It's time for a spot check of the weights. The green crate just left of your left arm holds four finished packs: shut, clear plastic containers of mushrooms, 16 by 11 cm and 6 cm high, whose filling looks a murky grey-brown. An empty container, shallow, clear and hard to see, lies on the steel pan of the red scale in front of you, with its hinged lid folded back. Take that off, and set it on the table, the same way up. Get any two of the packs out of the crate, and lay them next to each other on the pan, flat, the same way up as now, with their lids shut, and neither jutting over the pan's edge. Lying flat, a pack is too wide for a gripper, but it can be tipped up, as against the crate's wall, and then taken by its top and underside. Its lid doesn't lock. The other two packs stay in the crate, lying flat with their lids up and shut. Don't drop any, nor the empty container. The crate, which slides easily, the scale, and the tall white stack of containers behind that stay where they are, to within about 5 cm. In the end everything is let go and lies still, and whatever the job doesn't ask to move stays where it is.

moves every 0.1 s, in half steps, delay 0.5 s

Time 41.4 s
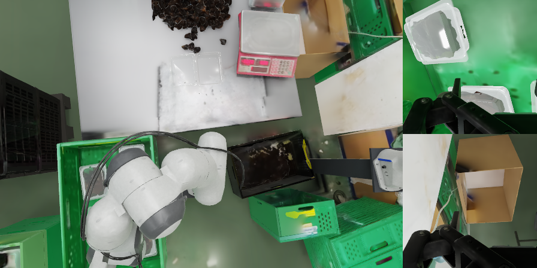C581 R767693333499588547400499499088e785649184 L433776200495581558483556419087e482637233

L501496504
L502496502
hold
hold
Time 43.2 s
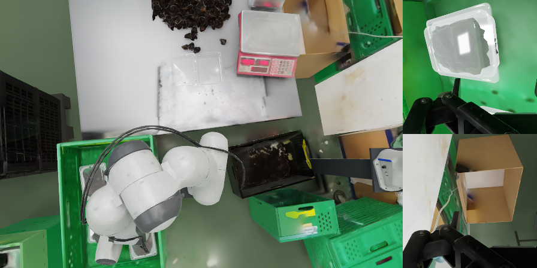C581 R767693333499588547400499499088e785649184 L439783221499576564495564424087e482637237

L508548524493496495500
L505536531492500497500
L502526537492500499500
L500516543492502499500
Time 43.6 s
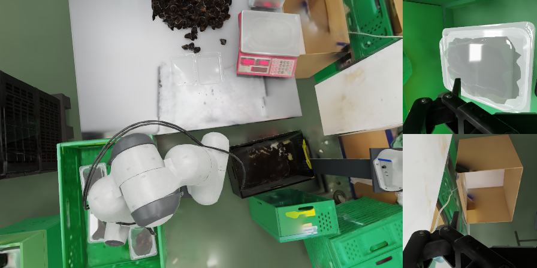C581 R767693333499588547400499499088e785649184 L445789236500574567506567426087e481637241

L502514545492502499500
L507510540492502499500
L509506538
L512492535
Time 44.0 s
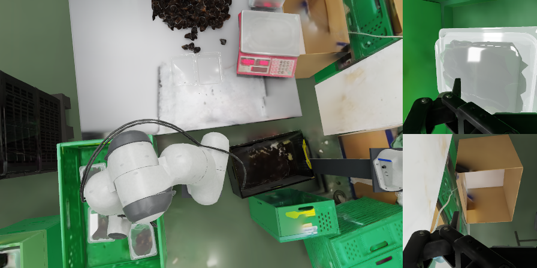C581 R767693333499588547400499499088e785649184 L445793239500574567509567426087e478639242

L512478533
L513460531500500498500
L515444531
L512430535
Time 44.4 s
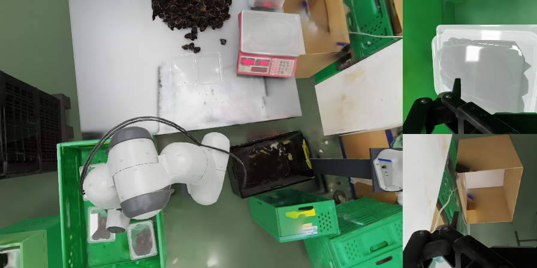C581 R767693333499588547400499499088e785649184 L443795243500576565508565424087e478639244

L510420536504500499500
L507416542
L508416546
L507418550506500499500
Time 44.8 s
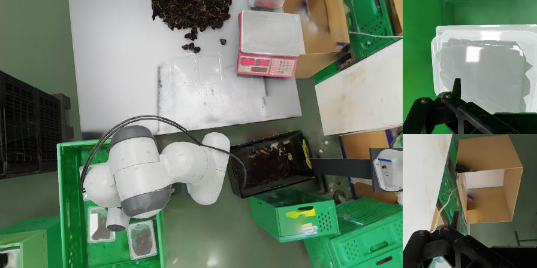C581 R767693333499588547400499499088e785649184 L444794244500576565507564424087e480638244

L507418554506500499500
L508420558506500499500
L507422564507500497500
L506426568507500497500
